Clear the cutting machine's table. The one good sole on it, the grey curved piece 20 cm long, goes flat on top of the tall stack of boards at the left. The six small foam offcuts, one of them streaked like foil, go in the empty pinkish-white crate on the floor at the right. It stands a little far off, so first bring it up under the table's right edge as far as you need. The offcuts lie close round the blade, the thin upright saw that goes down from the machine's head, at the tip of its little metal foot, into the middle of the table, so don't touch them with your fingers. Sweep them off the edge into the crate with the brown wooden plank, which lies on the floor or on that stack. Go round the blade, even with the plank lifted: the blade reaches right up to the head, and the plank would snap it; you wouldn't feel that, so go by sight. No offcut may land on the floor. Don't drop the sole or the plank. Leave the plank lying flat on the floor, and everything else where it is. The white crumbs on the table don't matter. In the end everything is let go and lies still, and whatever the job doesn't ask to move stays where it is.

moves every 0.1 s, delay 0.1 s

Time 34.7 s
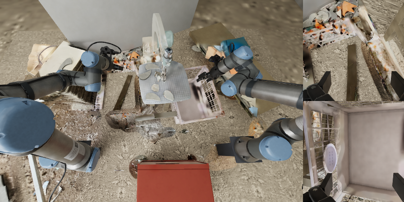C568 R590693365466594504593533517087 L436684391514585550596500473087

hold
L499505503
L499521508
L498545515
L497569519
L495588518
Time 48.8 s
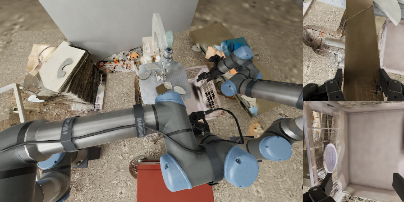C568 R590693365466594504593533517087 L531642276482587546593500537056

L515501506
L515501507500497500490
L514501506
L513501506500497500490
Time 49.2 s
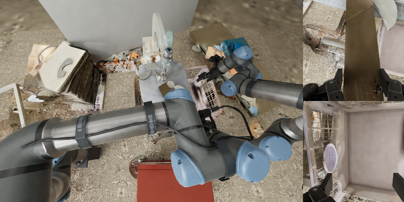C568 R590693365466594504593533517087 L536642278481587545592500539056

L514501507
L515501508500497500490
L513501507
L512501508
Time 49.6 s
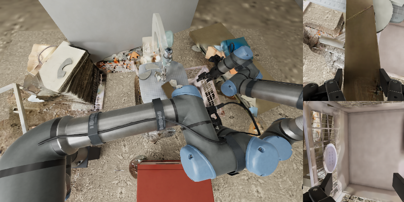C568 R590693365466594504593533517087 L541642280480587545591500542056

L512501509499499500490
L514501510
L513501509500498501490
L512501509
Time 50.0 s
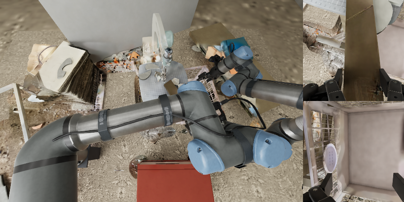C568 R590693365466594504593533517087 L546642283479588544590500543056

L511501510
L512501512
L511501511
L511501512500502500490
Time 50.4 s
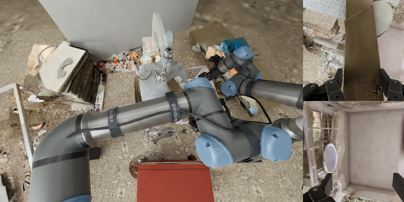C568 R590693365466594504593533517087 L550642287478587544590500544056

L510501512500504500490
L511501513500506500490
L508500510500504500490
L505501510500507500490
